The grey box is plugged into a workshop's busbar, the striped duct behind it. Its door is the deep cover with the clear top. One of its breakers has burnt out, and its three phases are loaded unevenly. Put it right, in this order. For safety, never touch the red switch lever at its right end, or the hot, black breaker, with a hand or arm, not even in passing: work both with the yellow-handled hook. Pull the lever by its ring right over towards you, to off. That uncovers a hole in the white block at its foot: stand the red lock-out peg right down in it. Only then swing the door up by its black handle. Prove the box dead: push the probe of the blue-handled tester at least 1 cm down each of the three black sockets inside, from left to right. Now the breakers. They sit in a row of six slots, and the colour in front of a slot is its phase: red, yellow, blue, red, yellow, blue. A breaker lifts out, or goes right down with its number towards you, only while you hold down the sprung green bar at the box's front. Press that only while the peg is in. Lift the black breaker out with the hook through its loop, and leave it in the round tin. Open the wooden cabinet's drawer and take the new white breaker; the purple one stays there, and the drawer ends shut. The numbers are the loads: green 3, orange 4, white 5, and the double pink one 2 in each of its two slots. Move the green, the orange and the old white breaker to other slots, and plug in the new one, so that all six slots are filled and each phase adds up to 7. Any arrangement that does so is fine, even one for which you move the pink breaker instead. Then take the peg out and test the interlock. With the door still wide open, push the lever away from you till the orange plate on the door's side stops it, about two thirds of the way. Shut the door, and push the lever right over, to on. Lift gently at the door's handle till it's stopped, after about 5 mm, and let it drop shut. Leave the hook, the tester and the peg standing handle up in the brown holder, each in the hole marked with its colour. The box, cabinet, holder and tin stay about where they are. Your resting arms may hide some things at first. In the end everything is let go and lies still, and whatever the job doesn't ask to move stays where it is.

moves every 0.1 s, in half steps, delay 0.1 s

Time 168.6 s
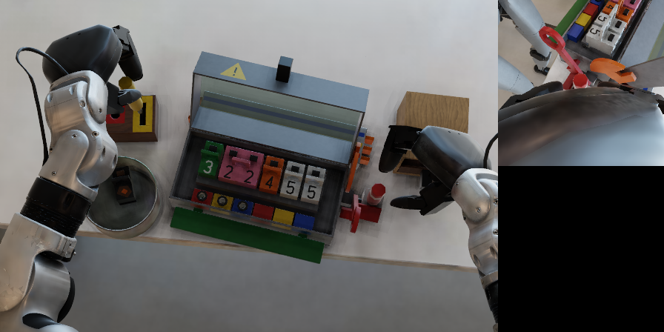C573 R547737314433572481473500596036e573702254 L467718339552586500496502600013e448691275

R482522493
R475534490
R479532489
R485526491
R495518492498500496462
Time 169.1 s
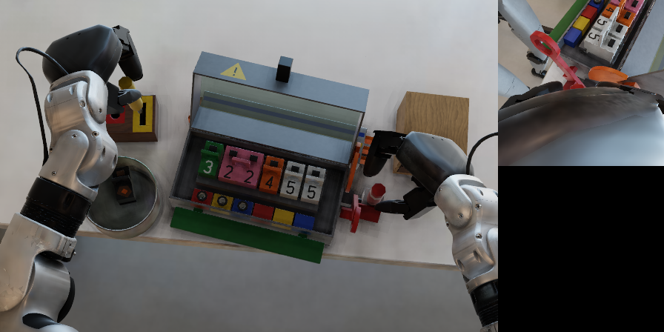C573 R543741313432571482473499596036e571704254 L467718339552586500496502600013e448691275

R498512494498498496462
R502508494498498496475
R502508496500500498487
R500508496500500498487
R502508496500500498487
R502508496
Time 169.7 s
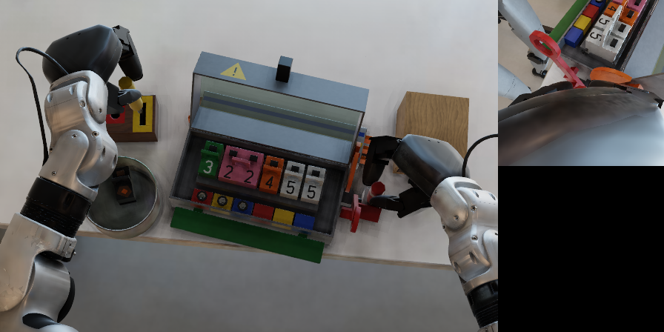C573 R542742312432571481473499596016e571704254 L467718339552586500496502600013e448691275

R502506496
R502506498
R502506498
R502498498
R502492498
R502478498
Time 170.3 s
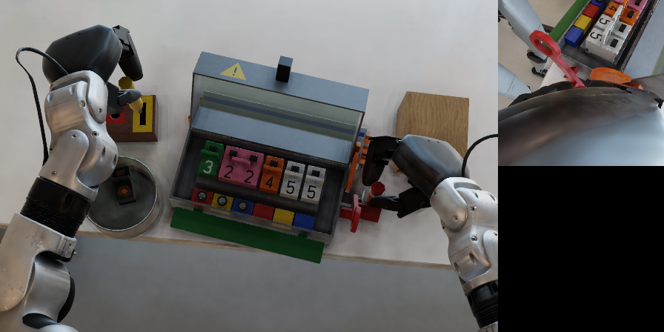C573 R542741312433572482473499596016e571704254 L467718339552586500496502600013e448691275

R502466498
R502456498
R500450498
R500454500
R498458502
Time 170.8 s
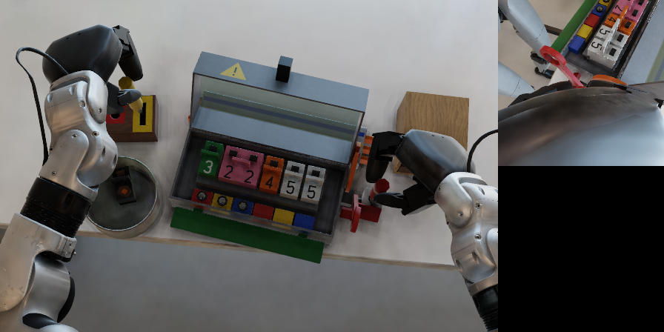C573 R542735312434572481473500596016e573703253 L467718339552586500496502600013e448691275

R498472504
R500482502
R500488502
R500488502
R500492502
